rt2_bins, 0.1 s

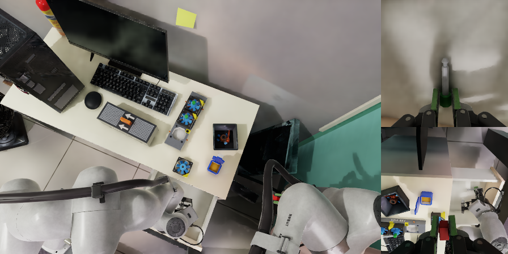R 433 -376 326, -4 25 -97, -98 -18 0, 12. L 193 -121 -144, 0 1 -100, 30 -95 0, 15. Camera 294 -122 1147, 26 13 -96, 47 -88 1

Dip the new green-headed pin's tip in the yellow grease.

0 128 128 128 128 128 128 255 128 128 137 128 128 128 254
